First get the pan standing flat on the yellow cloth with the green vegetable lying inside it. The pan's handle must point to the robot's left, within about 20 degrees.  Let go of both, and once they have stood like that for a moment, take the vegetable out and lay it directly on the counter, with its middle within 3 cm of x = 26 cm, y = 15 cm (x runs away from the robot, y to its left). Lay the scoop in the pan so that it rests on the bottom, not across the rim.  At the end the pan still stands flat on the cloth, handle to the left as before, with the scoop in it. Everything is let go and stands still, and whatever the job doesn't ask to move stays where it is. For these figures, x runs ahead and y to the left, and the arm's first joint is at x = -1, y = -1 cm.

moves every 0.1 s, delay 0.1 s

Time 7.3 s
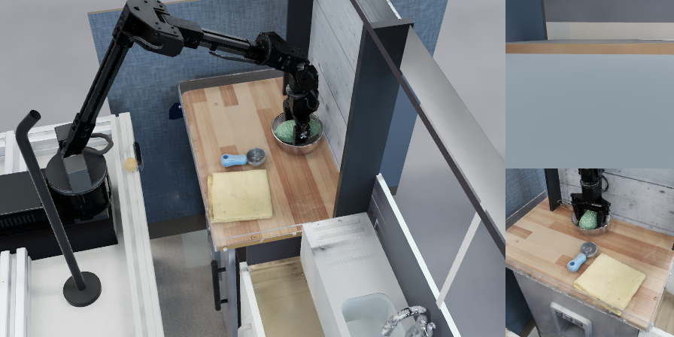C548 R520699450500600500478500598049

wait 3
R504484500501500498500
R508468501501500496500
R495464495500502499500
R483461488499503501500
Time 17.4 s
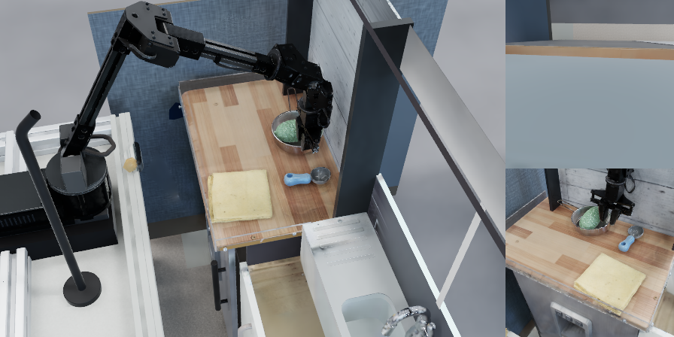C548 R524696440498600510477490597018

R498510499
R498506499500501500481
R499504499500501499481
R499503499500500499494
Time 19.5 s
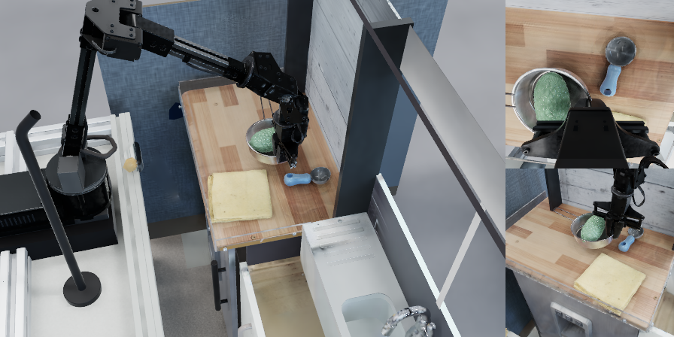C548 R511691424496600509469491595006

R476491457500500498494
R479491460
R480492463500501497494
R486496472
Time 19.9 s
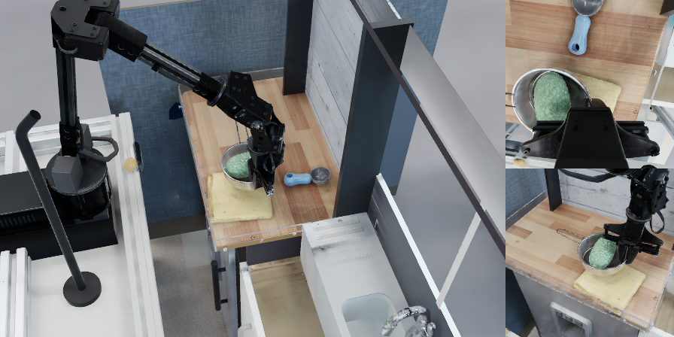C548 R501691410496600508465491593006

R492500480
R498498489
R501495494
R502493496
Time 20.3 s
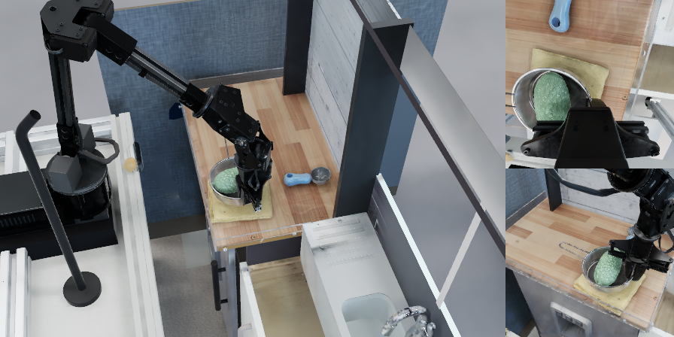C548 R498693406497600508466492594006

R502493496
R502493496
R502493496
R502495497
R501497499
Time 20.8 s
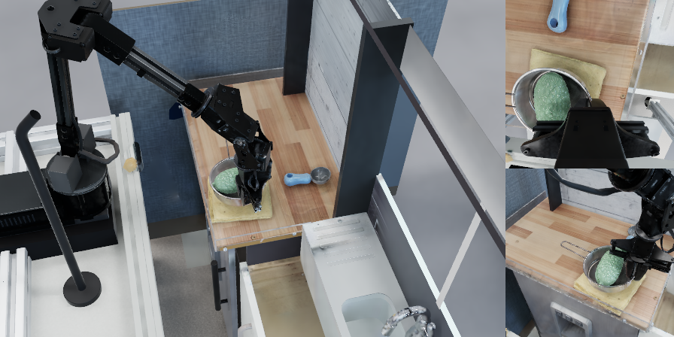C548 R498692405498600508467492594006

R501498499
hold
hold
hold
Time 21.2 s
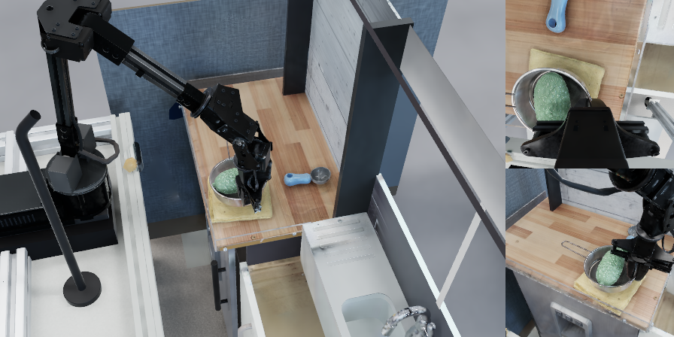C548 R498692405499600508467492594006

hold
R499506502500499501494
R498512504501498502494
R499514503
R501514502
R497514502500500502494
R493513503500500503494
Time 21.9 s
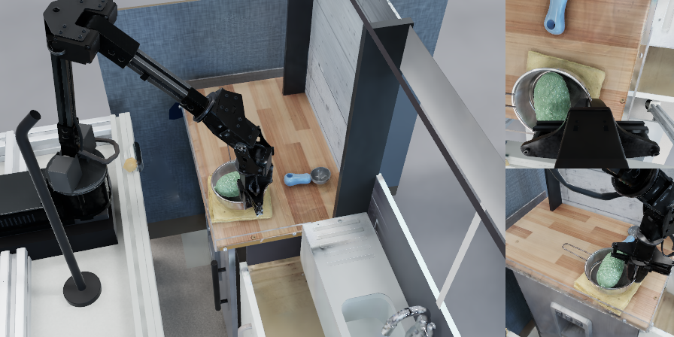C548 R499695405498600509466491594006

R495509503500499502515
R498505502500499501515
R499504502500499500511
R499504502
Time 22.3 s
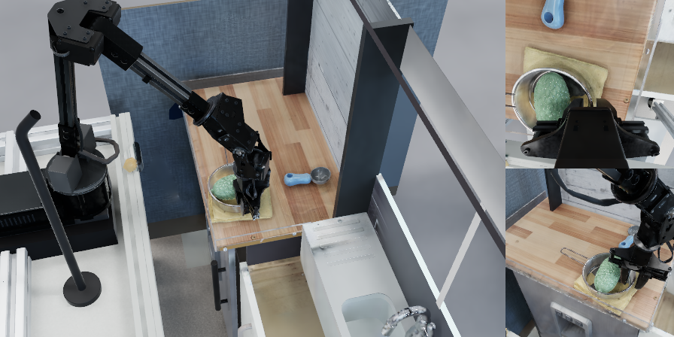C548 R498696405497600509467490594020

R499503502
R499503501
R499503501
R500502501
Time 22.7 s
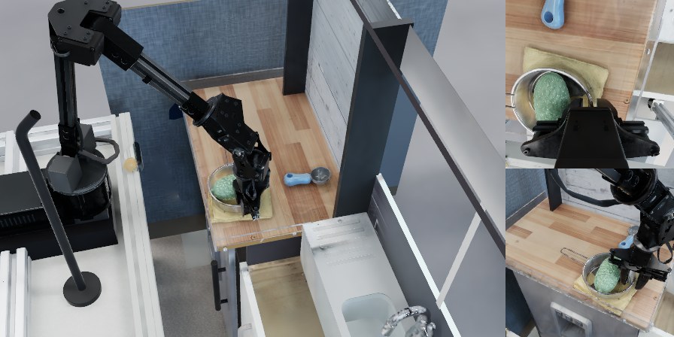C548 R497697405497600509467490594020

hold
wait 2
R503488499497500498500
R505475497495501497500
R504465504494500496507
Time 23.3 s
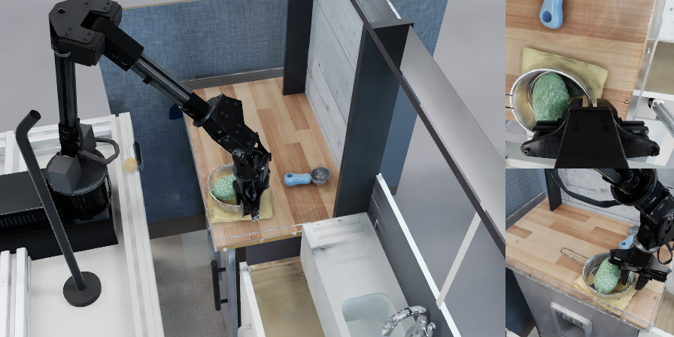C548 R497695404497600507468492595020

R501458512494499496507
R496474522495499497522
R489492528495499498520
R489504523497498500517
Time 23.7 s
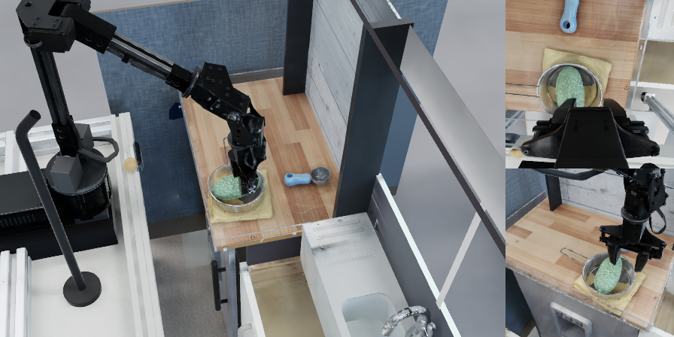C548 R495685411500600501470499596044

R493508515499498501509
R498504507
R499501503
hold
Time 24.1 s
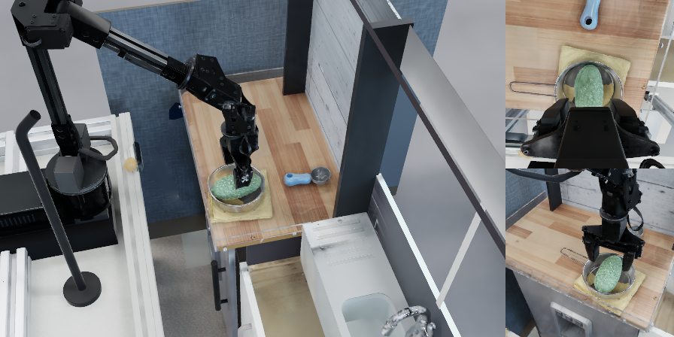C548 R494687415500600501469499595052

hold
hold
hold
hold
hold
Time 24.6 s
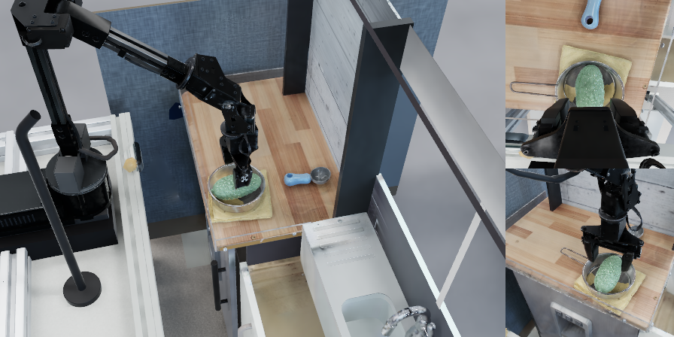C548 R494687415500600500469500595052

hold
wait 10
R500510501500499500500
R499522502
R498524502
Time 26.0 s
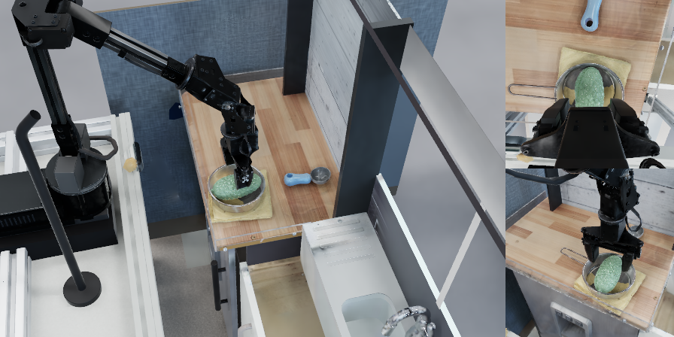C548 R494690415502600500468501595052

R497522502
R498515501
R498510501
R500504500501499501473
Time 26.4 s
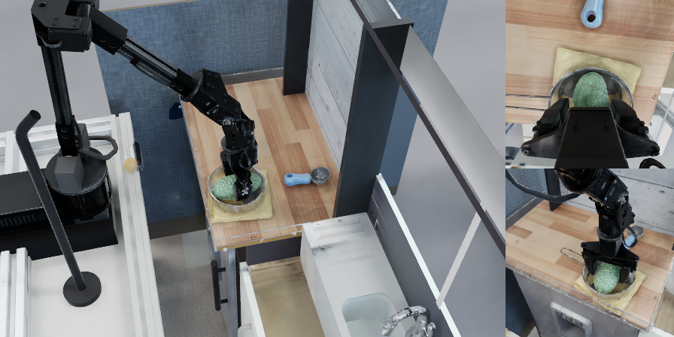C548 R494697415501600499468501595052

R499502500501499501473
R500501500501500500485
R500500500501500500487
R500501501501500501487
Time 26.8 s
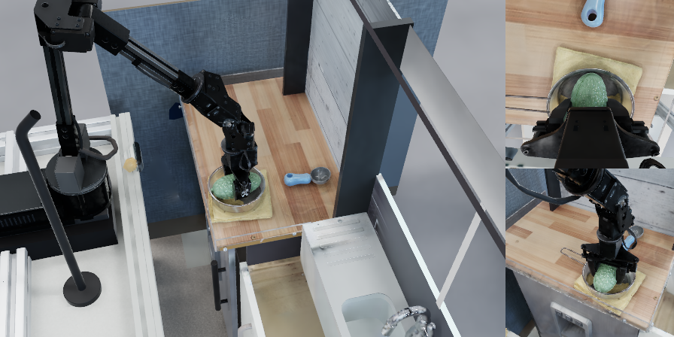C548 R493697415500600499467501594039

R500501501501500500487
hold
hold
hold
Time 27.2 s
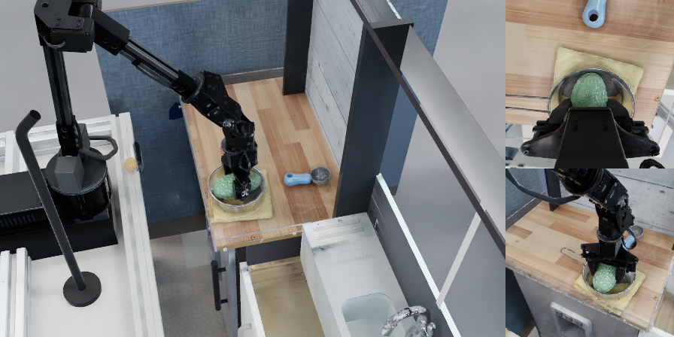C548 R494697416500600500467501594039

hold
R505488499500500498490
R510476499499500496490
R506465503
R504455508
R500467530499501497490
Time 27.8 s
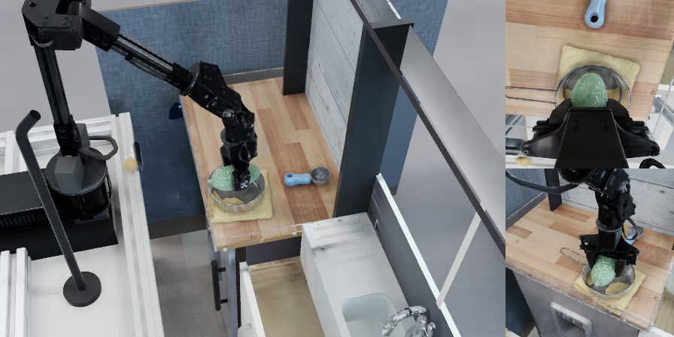C548 R493688417499600501468499595039

R498481549499502497490
R493492560500500500490
R493495561
R492497561499499500490
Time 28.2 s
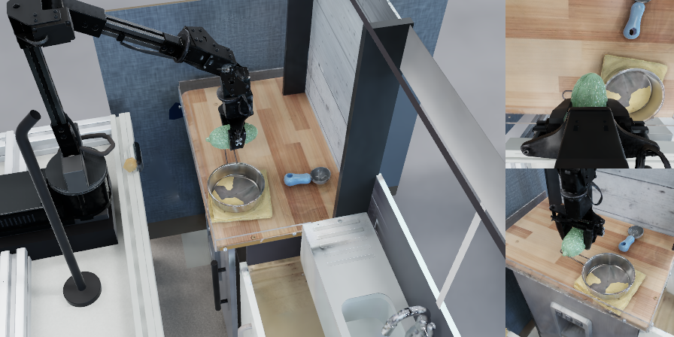C548 R491683438502600502475499597039

R491498561499500500490
R491499559
R491500558499499500490
R493511543
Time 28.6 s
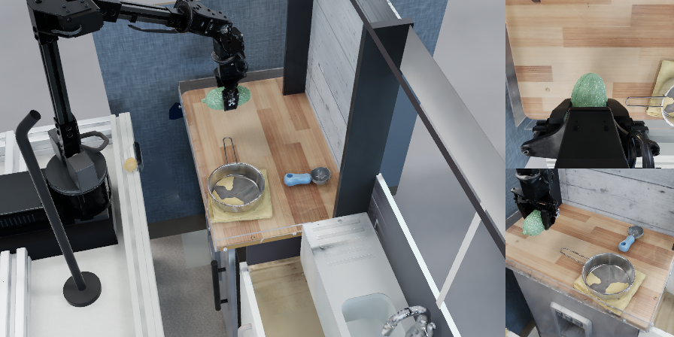C548 R488683461502600503479497598039

R496522529499498499490
R498523513
R497519504499499500490
R498509500
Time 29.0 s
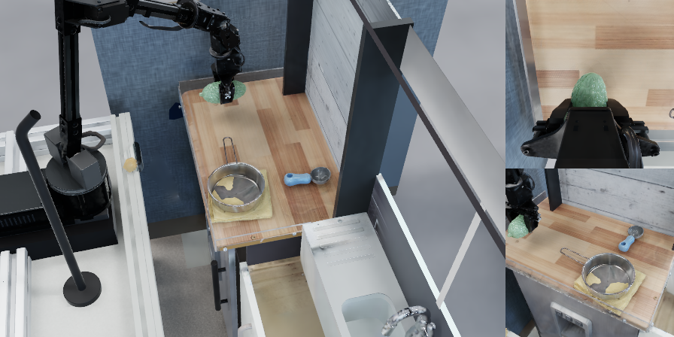C548 R487691469501600503478498597039

hold
hold
hold
R498507497499501500490
R497515494498501501490
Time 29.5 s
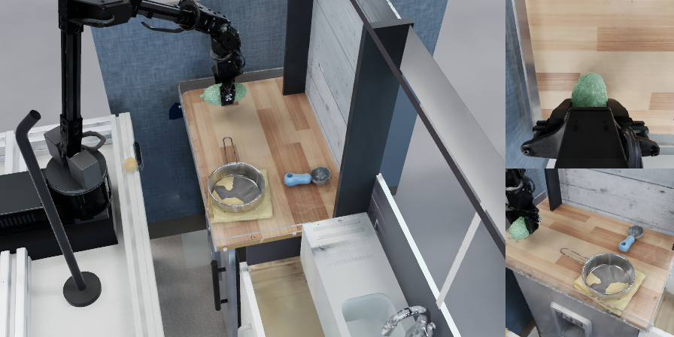C548 R487693469501600503478498598039

R498516495
R500514498
R500509498
R500506498
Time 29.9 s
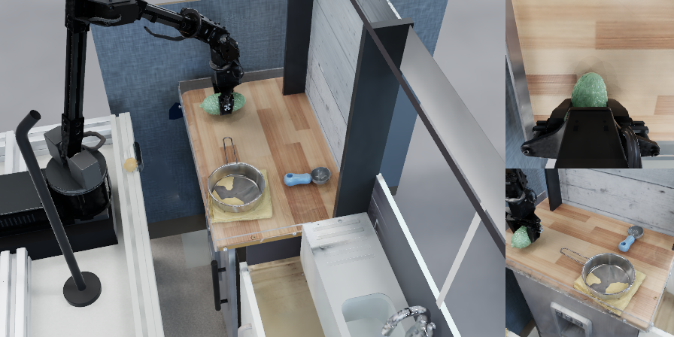C548 R486699468500600501478499598039

R501503499500500501514
R501501499500500500512
R501500499500500500507
hold
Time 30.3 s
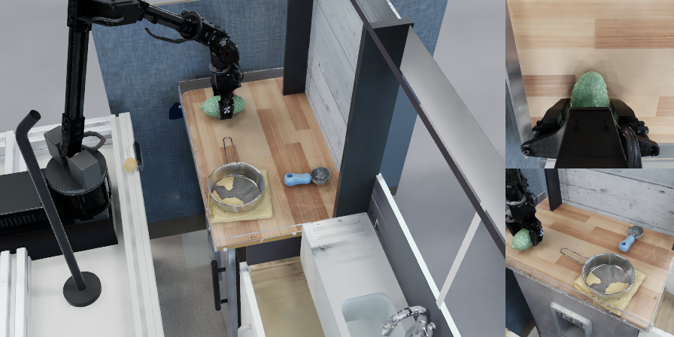C548 R486699468500600501478499598049

hold
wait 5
R504485502501500498500
R507469506502500497500
R511460497502500497500
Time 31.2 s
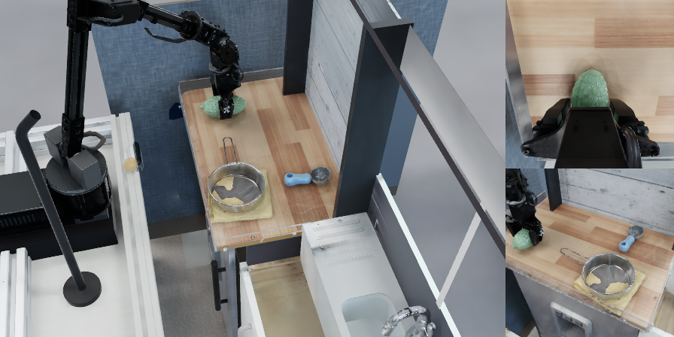C548 R485696467499600500478500598049

R517456488502500497500
R527471472501503498500
R538486458501507498500
R540497450500508500495
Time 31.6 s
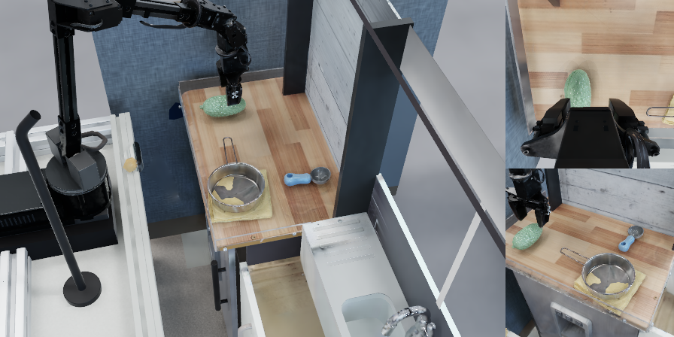C548 R493686459501600501478499597049

R540501449500508501495
R539501449500508501495
R538500449500508501500
R537499450500508500500
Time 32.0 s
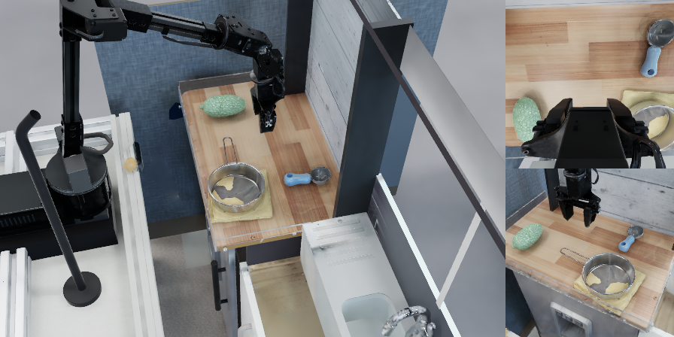C548 R509685440502600500483501599043

R536500451500507500500
R529509462501506500500
R522518471501506499500
R509523484500503501500
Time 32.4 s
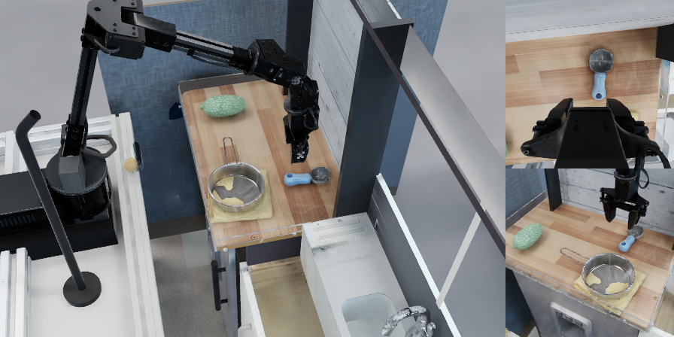C548 R519689425500600499489501599043

R502521492
R500512497
R501503498
hold
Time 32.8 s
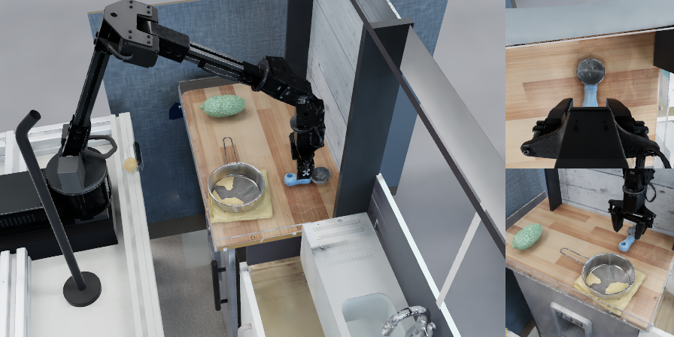C548 R521693424501600499489501599043

hold
hold
hold
hold
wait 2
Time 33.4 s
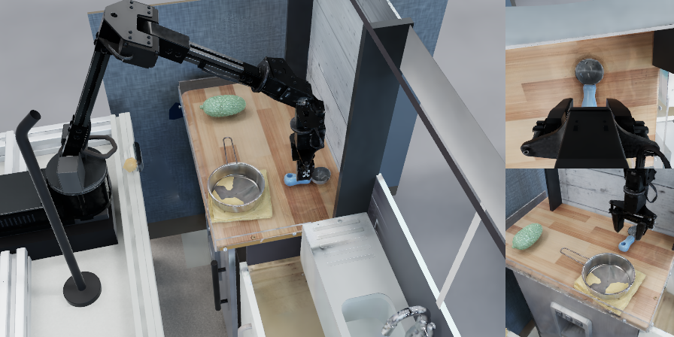C548 R521693423502600499490501600043

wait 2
R499508500500500501500
R497516499
R496519499
R497517500
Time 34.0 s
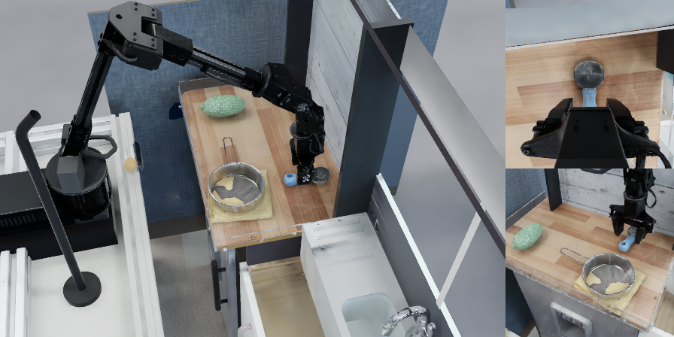C548 R521698423501600500490501600043

R499511500
R498507500
R498504500500501501465
R499502500500501501465
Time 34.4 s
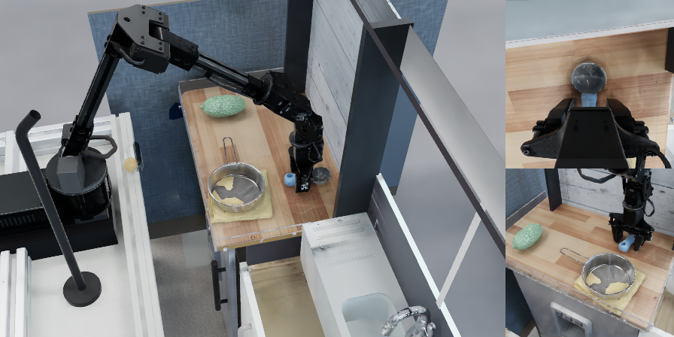C548 R521701423501600500490501600029

R499501500500500501479
R499501500500500501488
R499501500500500501488
R499501500500500501488
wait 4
R505487500500500498490
R509474501500501496490
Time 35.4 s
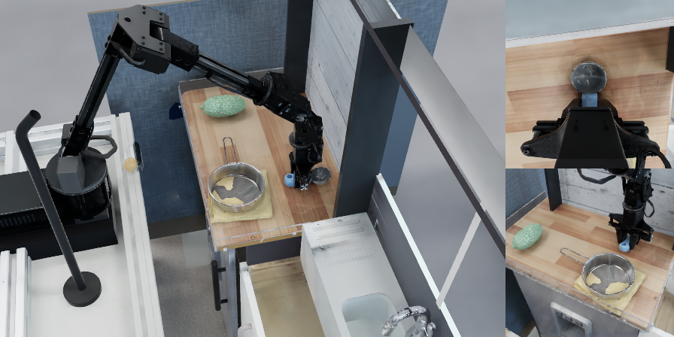C548 R521701423500600500491500600020

R503462499
R501453498499500496490
R480463493499501496490
R459477489
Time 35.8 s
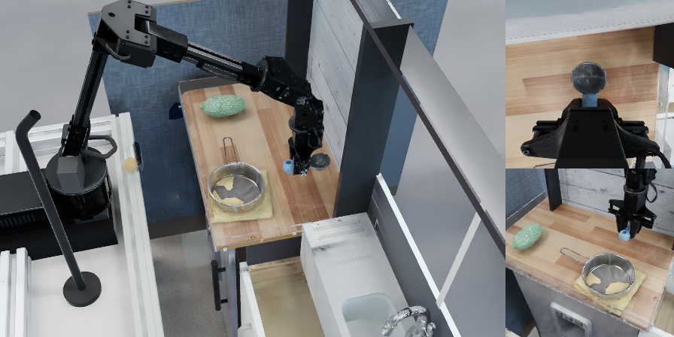C548 R519688423502600501491500600020

R448488486500502499490
R450493487
R458495489500502498490
R465496491
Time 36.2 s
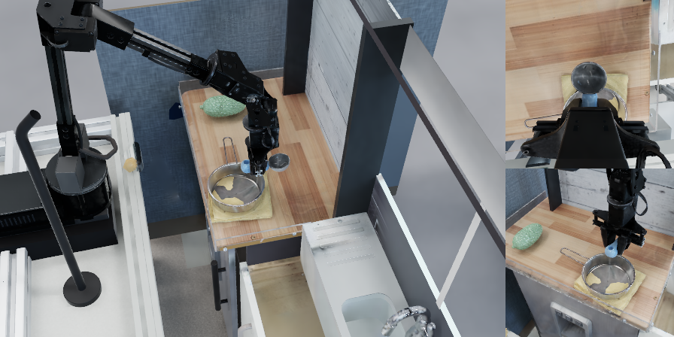C548 R498687417500600500494500600020

R477500493
R485503496
R494502499
R498499499
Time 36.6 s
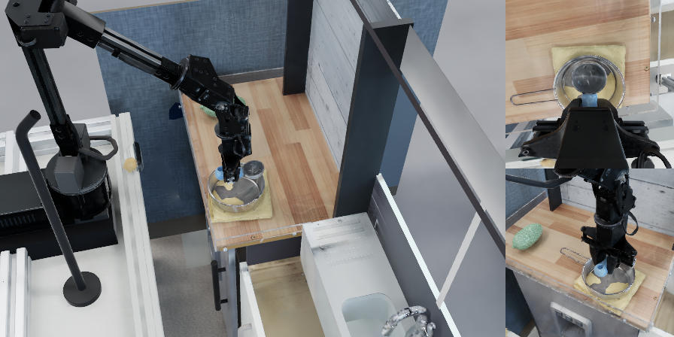C548 R491688415500600500494500600020

R500498500
R500498500
R501497500
R501497500
hold
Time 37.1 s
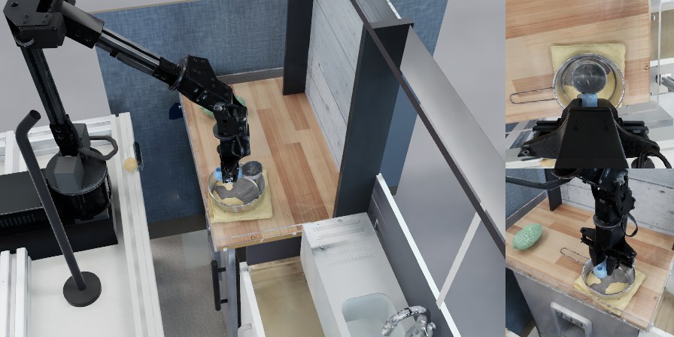C548 R491688415501600500494500600020

hold
hold
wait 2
R496514501500500502490
R493527502500500503490
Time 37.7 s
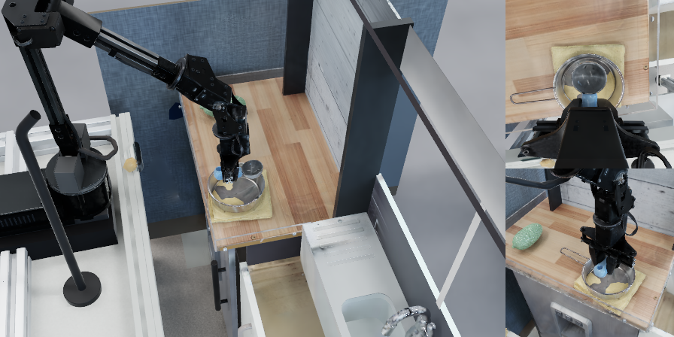C548 R491688415503600500495500600020

R493529502500500503490
R495526501
R497518501
R497512502
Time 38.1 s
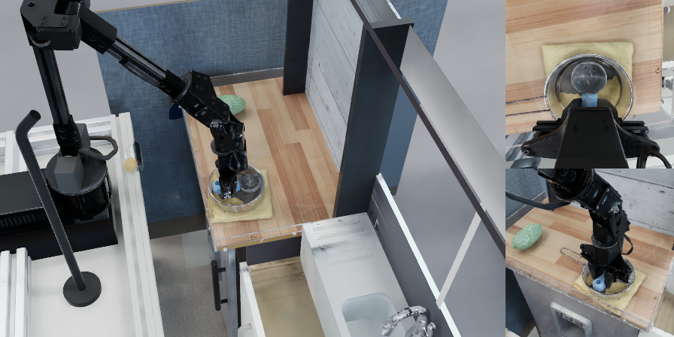C548 R490698415502600500495500600020

R499506502500499502514
R499503501500500502513
R499502501500500501509
R499502502
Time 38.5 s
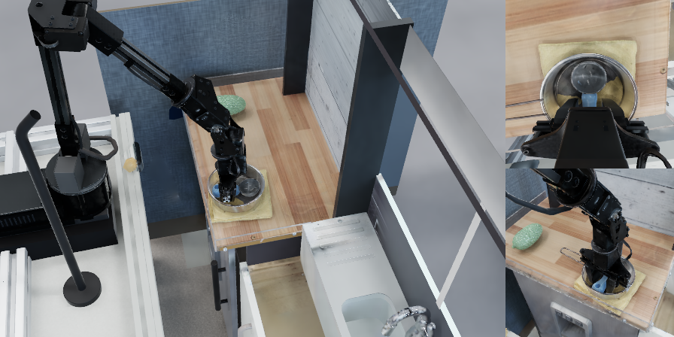C548 R490699415501600500495500600032

R499502502
R499502501
hold
hold
hold
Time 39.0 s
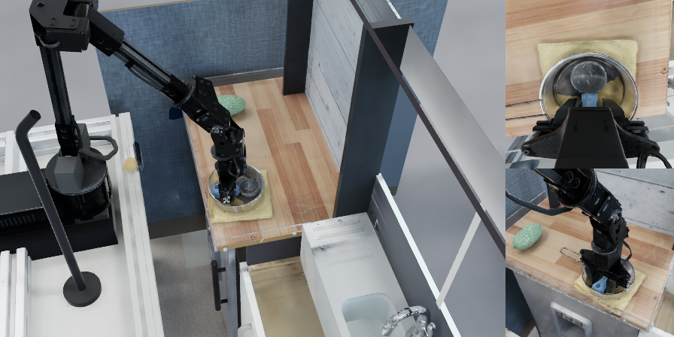C548 R489700415500600500495500600032

hold
R505484500500500498500
R510468499499500496500
R505454497499500497500
R502445497499501497500
R490453495499500497509
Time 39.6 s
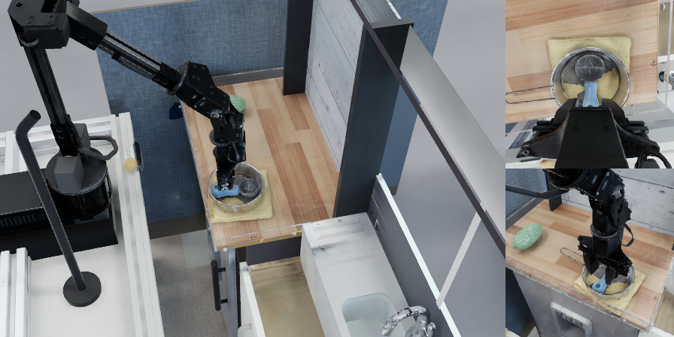C548 R488686415498600501495499600032

R480464494499499498509
R478477493499499500509
R482485493499500500505
R487494494
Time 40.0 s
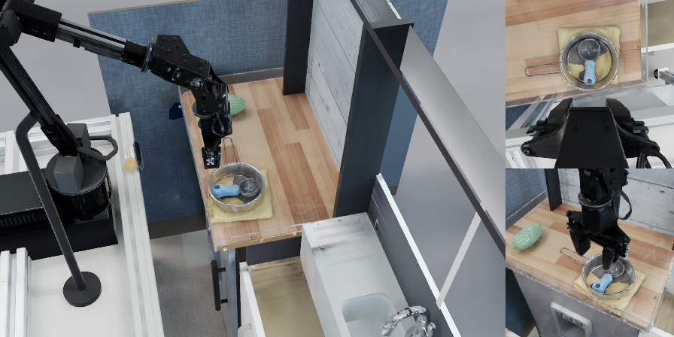C548 R482675414501600501495499600044

R495497496
R498499496
R498499497
R497499497
R497499497
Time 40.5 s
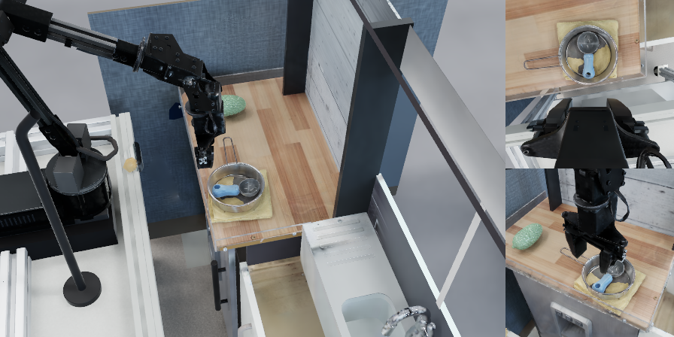C548 R482675414501600501495499600044

R498499498
hold
hold
hold
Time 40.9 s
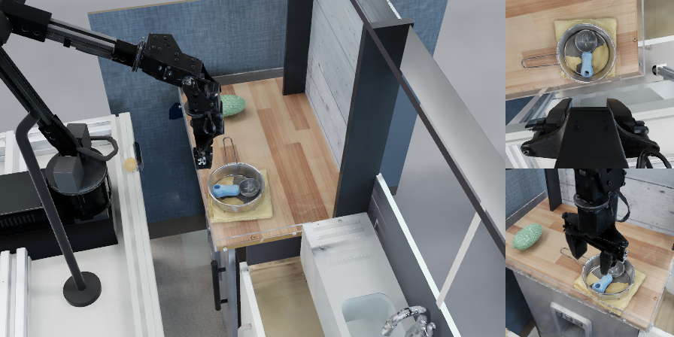C548 R481675413501600500495500600044

hold
hold
hold
hold
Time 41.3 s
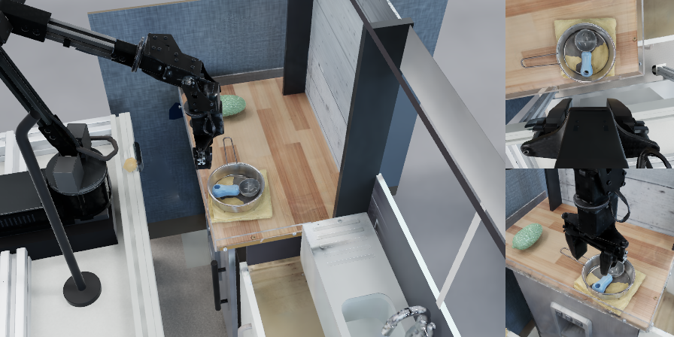C548 R481675413501600500495500600044

hold
hold
hold
hold
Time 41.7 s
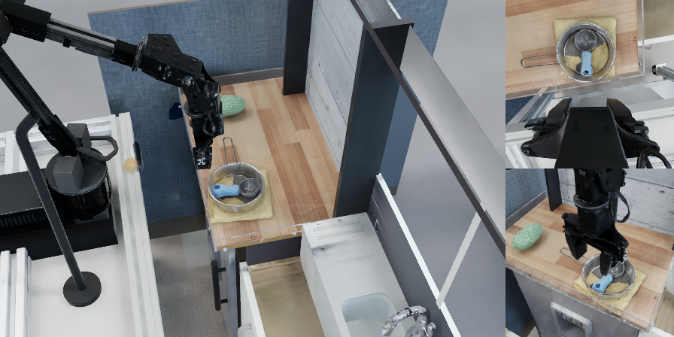C548 R481675413501600500495500600044

hold
hold
hold
hold
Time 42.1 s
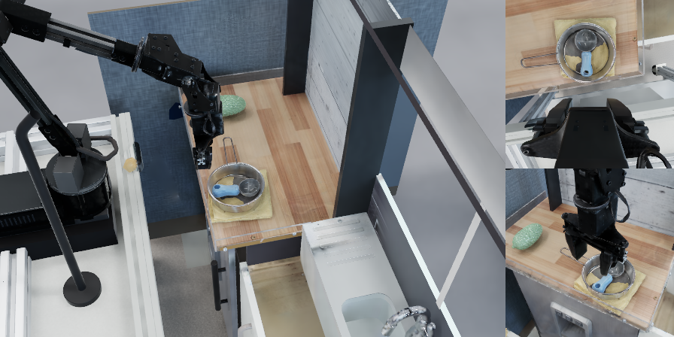C548 R481675413501600500495500600044

done
